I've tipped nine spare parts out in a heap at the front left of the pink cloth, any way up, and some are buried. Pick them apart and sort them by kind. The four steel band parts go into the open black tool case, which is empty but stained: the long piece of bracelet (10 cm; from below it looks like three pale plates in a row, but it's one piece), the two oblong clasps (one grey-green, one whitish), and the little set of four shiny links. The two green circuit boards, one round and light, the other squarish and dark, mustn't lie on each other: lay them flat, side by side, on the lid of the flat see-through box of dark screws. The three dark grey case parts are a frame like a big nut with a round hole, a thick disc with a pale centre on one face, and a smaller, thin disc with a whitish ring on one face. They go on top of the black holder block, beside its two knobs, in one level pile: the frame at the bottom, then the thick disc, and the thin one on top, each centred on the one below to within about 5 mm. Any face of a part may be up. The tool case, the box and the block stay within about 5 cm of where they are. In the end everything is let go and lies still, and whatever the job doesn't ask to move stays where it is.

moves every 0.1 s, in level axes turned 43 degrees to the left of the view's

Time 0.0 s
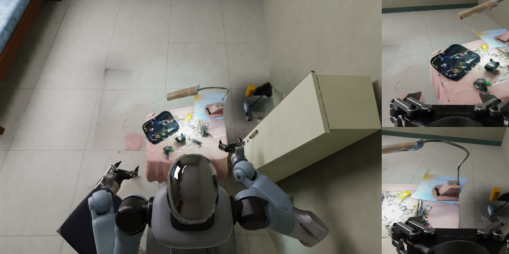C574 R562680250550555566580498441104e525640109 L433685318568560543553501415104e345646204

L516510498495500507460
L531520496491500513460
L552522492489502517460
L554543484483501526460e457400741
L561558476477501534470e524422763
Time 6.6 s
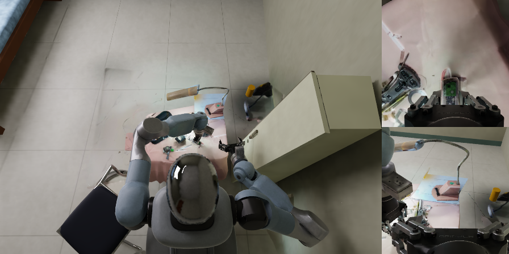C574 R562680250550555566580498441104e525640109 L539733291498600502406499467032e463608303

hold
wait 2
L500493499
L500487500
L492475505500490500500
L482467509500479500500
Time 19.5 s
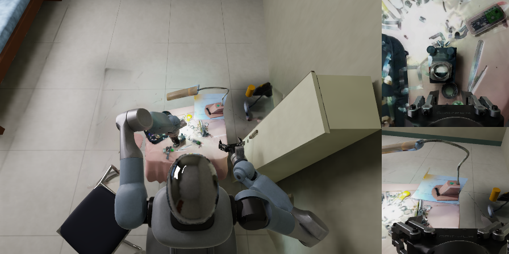C574 R562680250550555567580498441104e525640109 L506734313497600499483499401042e456583309

L501507500
L500504500
L500502501500500500484
L500501501500500500484
L500501501500501500489
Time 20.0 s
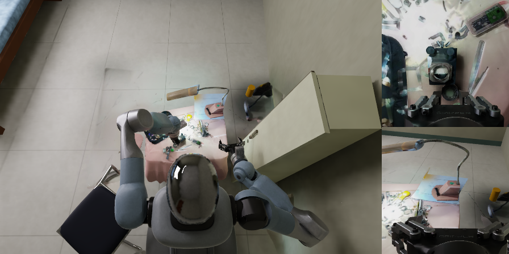C574 R562680250550555567580498441104e525640109 L506735313497600499483499401032e457584309

L499501501500501500495
L499501501500500500495
L499501501500500500495
L499493500500500500505
L499485500
L500475501
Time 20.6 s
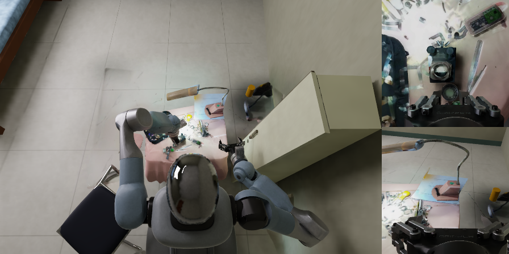C574 R562680250550555567580498441104e525640109 L506732313497600499482499402032e456581309

L501470501
L509475503
L515481505
L520488507
L522491508
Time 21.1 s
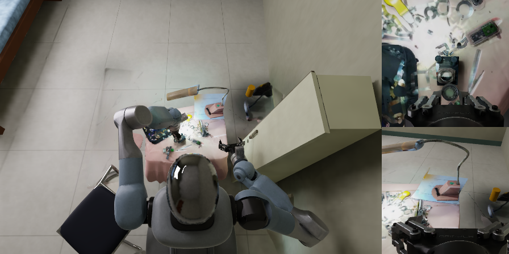C574 R562680250550555567580498441104e525640109 L511722315497600499483498402032e456575308

L513496505
L505499502
hold
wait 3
L508507498
L515514497
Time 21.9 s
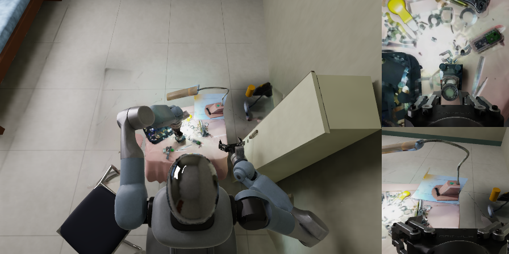C574 R562680250550555567580498441104e525640109 L514722316497600499483499402032e458577307

L512513497
L504508500
L500503501500500500514
L500501501500500500510
L500501501500500500507
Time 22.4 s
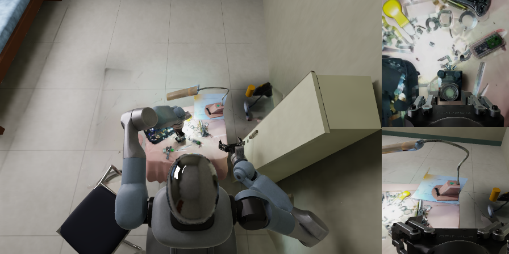C574 R562680250550555567580498441104e525640109 L517726315497600499483498402041e460580306

L500500500
L500500500
hold
L500494500
L500487500
L487486498500493500500
L474488495500485500500
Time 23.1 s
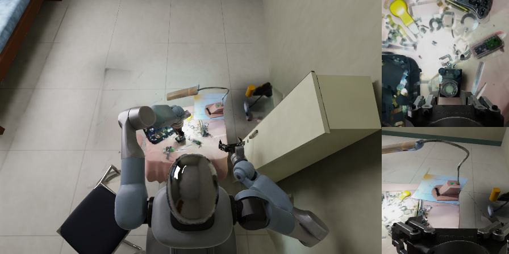C574 R562680250550555567580498441104e525640109 L515722315498600499490499401041e457577307

L456495491500478500482
L448499487499473500482
L445505485498473501488
L448508487499474501500
L461514490500479501500
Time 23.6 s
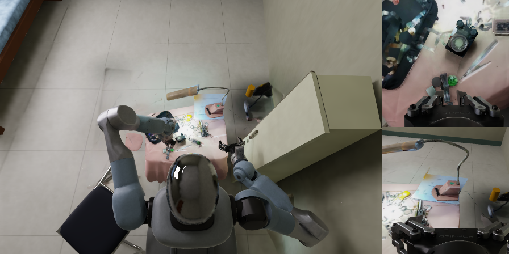C574 R562680250550555567580498441104e525640109 L492723310499600498536499407024e443572315

L472518493499484501500e481516513
L487512496499492501500e487514510
L495505497
L502499498
hold
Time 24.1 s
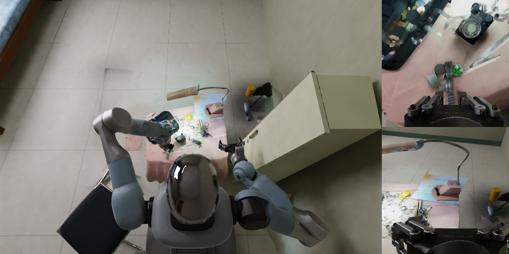C574 R562680250550555567580498441104e525640109 L487727308498600497546498411024e439576318

hold
L502506502500501500500
L504511503
L504514503500502500500
L503514503e499517503
L502512502e497515504
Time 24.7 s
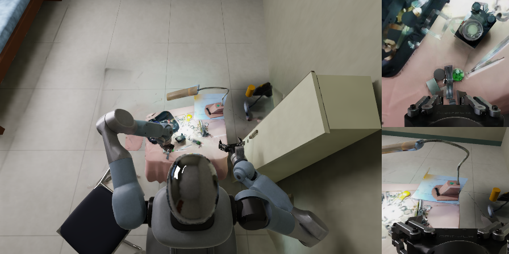C574 R562680250550555567580498441104e525640109 L489732309498600498543499410024e440580318

L501510500
L500506501
L500504501
L501502501501501499483
L501501500500501499483
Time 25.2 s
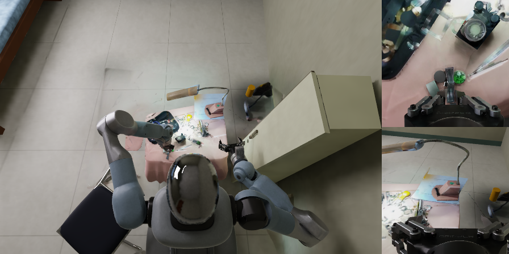C574 R562680250550555567580498441104e525640109 L489735310499600498543499410016e440583319

L499501499500500500489
L498501500500500501495
L499501500500500500495
L499501500500500500495
hold
L499501499500500500504
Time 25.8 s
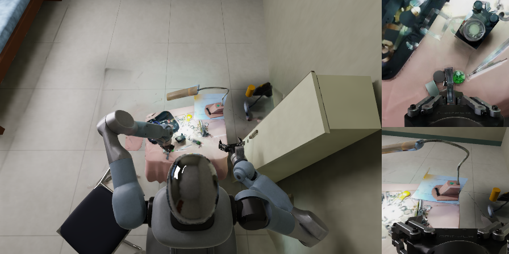C574 R562680250550555567580498441104e525640109 L489735309499600498543499410013e440583319

hold
L499494500500500500490
L499488500
L502478512500508500504
L505473523500516500500
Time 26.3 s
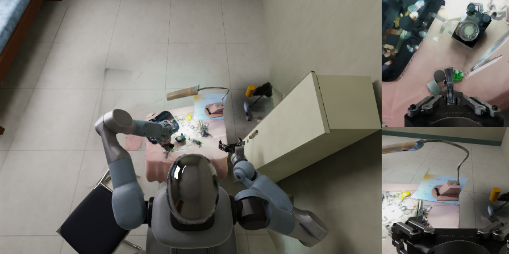C574 R562680250550555567580498441104e525640109 L490729311498600497534498406013e439580318

L511482545501524500500
L514493560501529500490
L514499567501529500490e519504492
L514500565501529500504e526507489
L510504555502524500500
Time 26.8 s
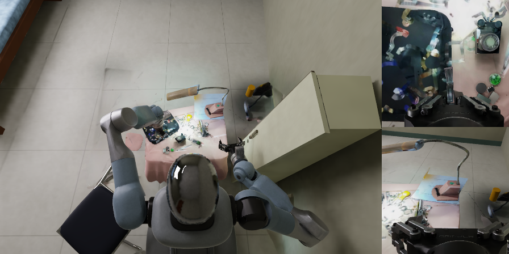C574 R562680250550555567580498441104e525640109 L497726338498600498482497402013e444580316

L506509542502517500490
L502511521501508500490
L501510508501502500504
L500506502
L500502501
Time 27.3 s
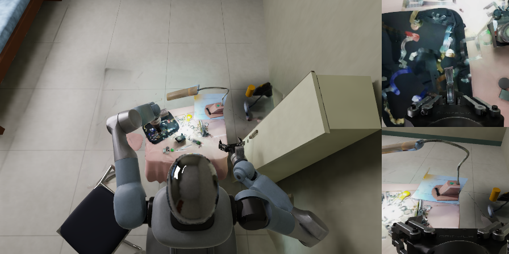C574 R562680250550555567580498441104e525640109 L498730346498600499471499404013e448585315

L500500501500500500490
hold
L500500501500500500504
L500507501
L499514501
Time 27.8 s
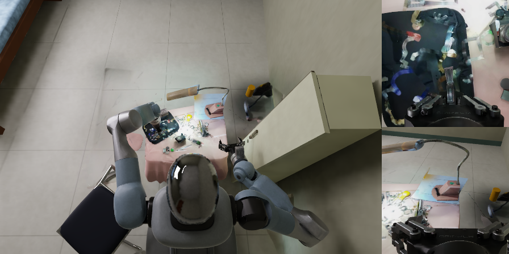C574 R562680250550555567580498441104e525640109 L498731347498600499471499404013e448586315

L499513499500500500490
L499508500
L501503501501500500514
L501502501500500500511
L501501500500500500509
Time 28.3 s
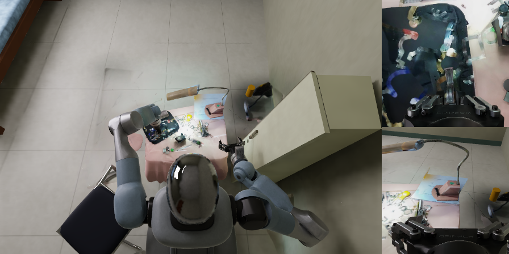C574 R562680250550555567580498441104e525640109 L498734347497600499471499404022e449589315

hold
hold
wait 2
L500495499
L500489500
L500483501
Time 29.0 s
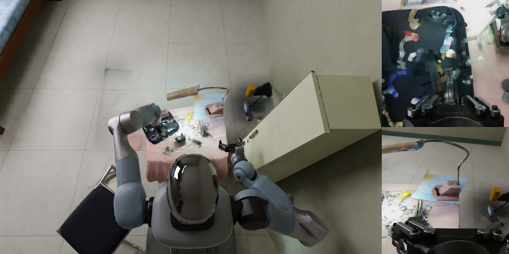C574 R562680250550555567580498441104e525640109 L498732346498600500471499404023e448587315

L499480501
L490484484500506500500
L481488468500513500500
L471495449499518501516
L466499441499521501516e479478505
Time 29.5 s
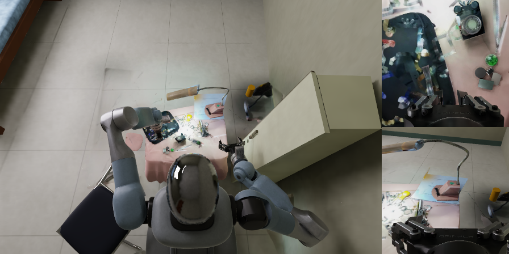C574 R562680250550555567580498441104e525640109 L493726337498600502456501410027e445575315

L470505448498518501511e482490506
L478510457497514501500
L491506478499508500500
L496502493
hold
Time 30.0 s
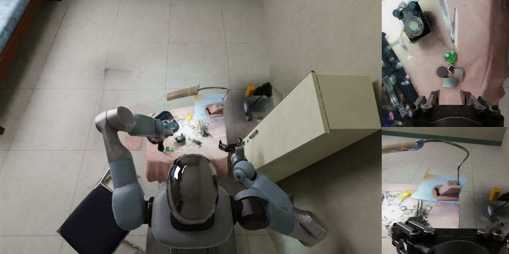C574 R562680250550555567580498441104e525640109 L484729321498600500438499421038e441573316

hold
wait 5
L502505498
L504511497500499500500
L505515495
L505514495
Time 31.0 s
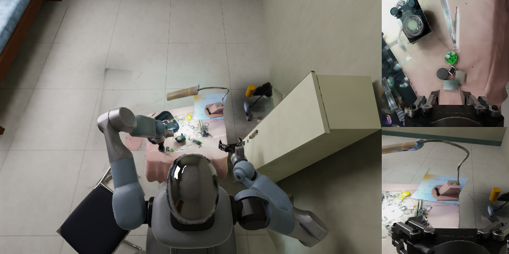C574 R562680250550555567580498441104e525640109 L485732320498600501439499421038e442576316

L503512497
L502510498e499512503
L502506498e497509503
L502503499
L502502500500499500483
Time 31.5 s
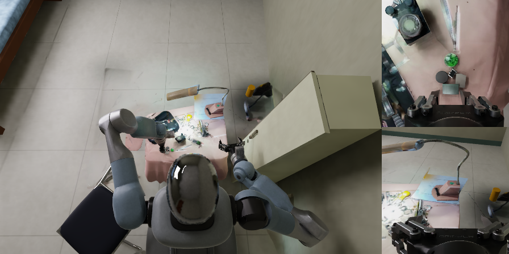C574 R562680250550555567580498441104e525640109 L485736320498600501439499421036e443580317

L501502499500499500483
L501501498500500500488
L500501498499500500493
L500501498499500500493
L500501498500500500493
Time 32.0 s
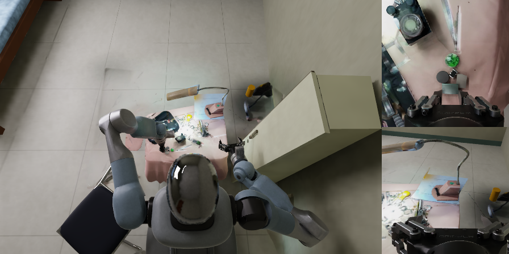C574 R562680250550555567580498441104e525640109 L486736320498600501439499421029e443580317

hold
hold
hold
hold
L500494499
L500488499
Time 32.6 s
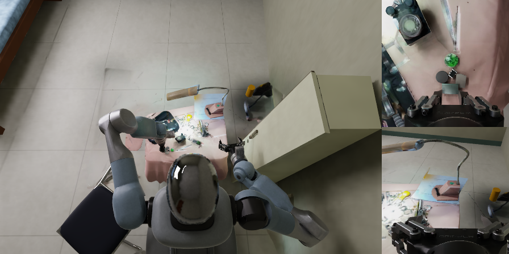C574 R562680250550555567580498441104e525640109 L486735320498600501439499421029e443580317

L505476511
L510469523
L519478548
L524491563
L525499570e505532504
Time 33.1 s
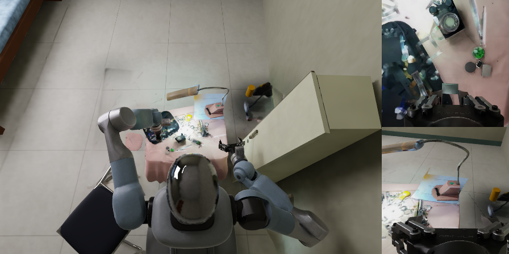C574 R562680250550555567580498441104e525640109 L491726334497600499439498421029e443576316

L526501569e505541504
L523508553
L517514540
L510511518
L504503508
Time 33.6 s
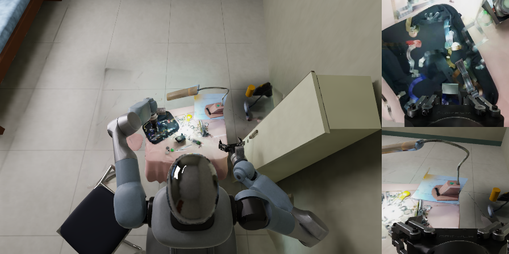C574 R562680250550555567580498441104e525640109 L500731357497600501439499420029e447593316

L502498502
hold
hold
hold
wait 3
L500507500
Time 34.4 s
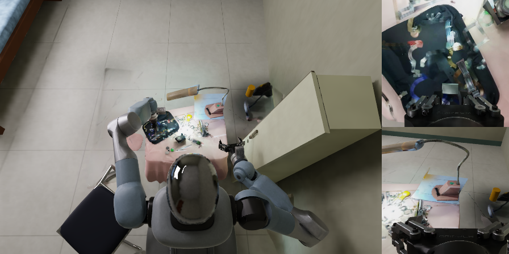C574 R562680250550555567580498441104e525640109 L500730357498600501439499421029e447594316

L501515499
L499515498
L499509499
L500503502500500500514
L500502501500500500511e495508502
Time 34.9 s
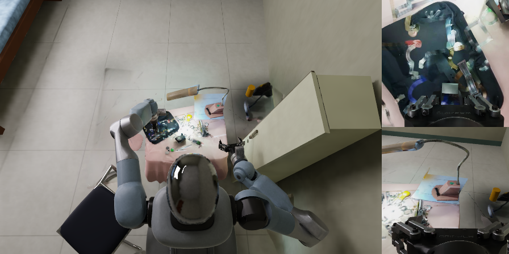C574 R562680250550555567580498441104e525640109 L500734357498600501439499421031e448597315

L500502499500500500508e494506503
L499502498
L498502499
L497502500
L497502500
L498502500
L498501500
L498501500
L498501500
L498501500
L498501500
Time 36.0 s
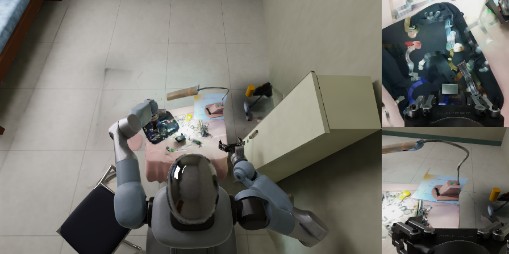C574 R562680250550555567580498441104e525640109 L501735357498600501439499421039e446598316

L498501501
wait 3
L499494500
L500487500
L497479492
L493475482500502501500
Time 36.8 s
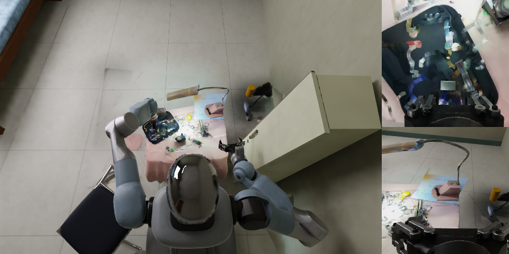C574 R562680250550555567580498441104e525640109 L499729355497600501439499421039e443593317

L486484462499504501487
L482494448499504500487e473477510
L476501438498505501491e471484510
L480500436498505500500
L482499439498505500500
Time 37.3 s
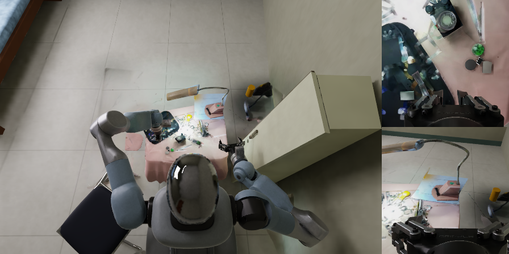C574 R562680250550555567580498441104e525640109 L490726332497600502434500425027e433582321

L480500442498504500500
L484504455499503500500
L488508465499503500500
L494506482e508496497
L496502491e509494496
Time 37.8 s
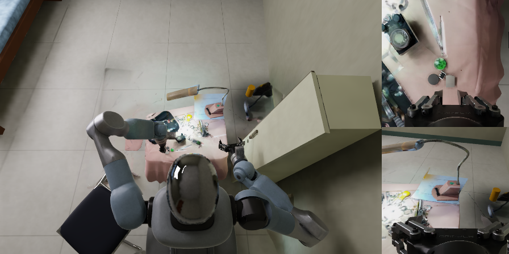C574 R562680250550555567580498441104e525640109 L485729315498600500431499427027e431580321

hold
hold
hold
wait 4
L502506497
L505512495499499500500
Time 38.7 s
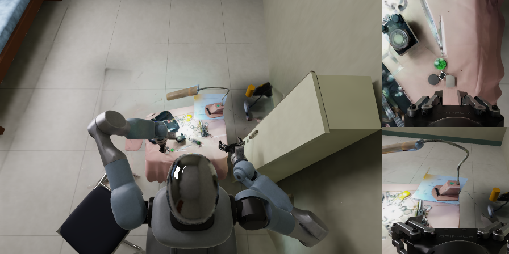C574 R562680250550555567580498441104e525640109 L485730315497600501431499428027e433580321

L504515494
L505514497e518505494
L503512498e519501493
L500510503
L499506504
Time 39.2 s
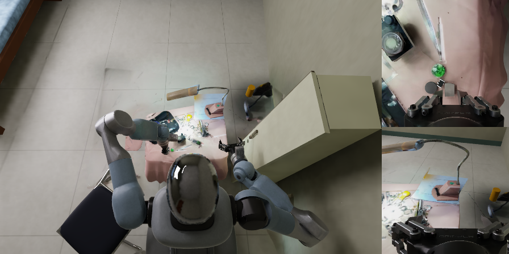C574 R562680250550555567580498441104e525640109 L486735313498600500431498427027e439582319

L500504501
L500502501500499500483
L500502501500499500483e508497496
L500501501501500500488e508496496
L500500502501501501493
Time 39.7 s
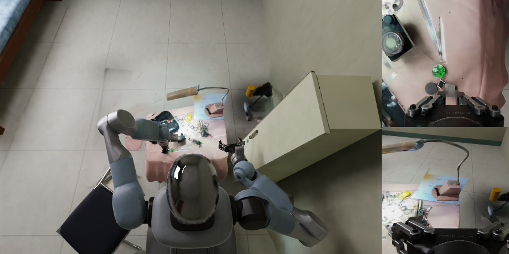C574 R562680250550555567580498441104e525640109 L486736313498600500432499427017e441582318

L499501501500500501493
L499501501500500500493
hold
hold
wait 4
L499494500
